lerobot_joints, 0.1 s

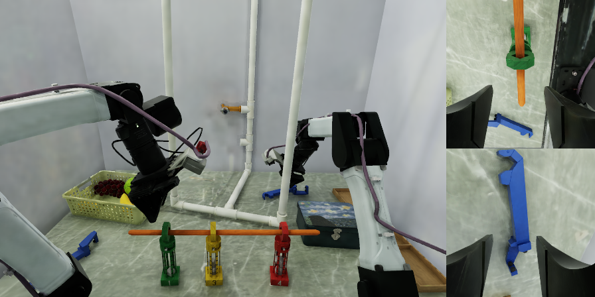R joints 4 128 111 -53 -24 -97, 515 -227 85, 28 42 -86, 90 19 38, 46. L joints -45 71 76 -81 16 43, 136 146 210, 1 -37 -93, -100 -2 0, 56. Camera -321 -11 520, 94 3 -35, 3 -100 0
{"right_j1.pos": 4.5, "right_j2.pos": 128.3, "right_j3.pos": 110.9, "right_j4.pos": -53.5, "right_j5.pos": -23.9, "right_j6.pos": -96.8, "right_grip.pos": 52, "left_j1.pos": -44.6, "left_j2.pos": 70.6, "left_j3.pos": 76.1, "left_j4.pos": -80.6, "left_j5.pos": 15.6, "left_j6.pos": 43.4, "left_grip.pos": 63}

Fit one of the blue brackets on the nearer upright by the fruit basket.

{"right_j1.pos": 5.7, "right_j2.pos": 129.4, "right_j3.pos": 109.9, "right_j4.pos": -49.1, "right_j5.pos": -19.3, "right_j6.pos": -95.4, "right_grip.pos": 52, "left_j1.pos": -44.6, "left_j2.pos": 70.6, "left_j3.pos": 76.1, "left_j4.pos": -80.6, "left_j5.pos": 15.6, "left_j6.pos": 43.4, "left_grip.pos": 64}
